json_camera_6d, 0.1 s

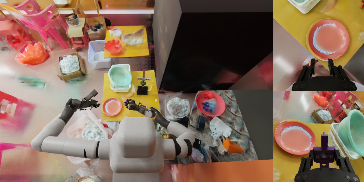R -83 106 1327, -76 -33 56, 34 -94 -8, 48. L -342 107 1303, 41 1 91, 71 62 -32, 30. Camera 1414, 0 -46 -89
{"right": {"position": [-0.083, 0.106, 1.327], "rotation": [-0.546, -0.133, -0.827, 0.343, -0.936, -0.076], "gripper": 0.048}, "left": {"position": [-0.342, 0.107, 1.303], "rotation": [0.575, -0.781, -0.244, 0.710, 0.625, -0.324], "gripper": 0.030}}

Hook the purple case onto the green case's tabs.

{"right": {"position": [-0.077, 0.087, 1.318], "rotation": [-0.416, -0.220, -0.882, 0.555, -0.830, -0.055], "gripper": 0.037}, "left": {"position": [-0.342, 0.107, 1.303], "rotation": [0.575, -0.781, -0.244, 0.710, 0.625, -0.325], "gripper": 0.030}}
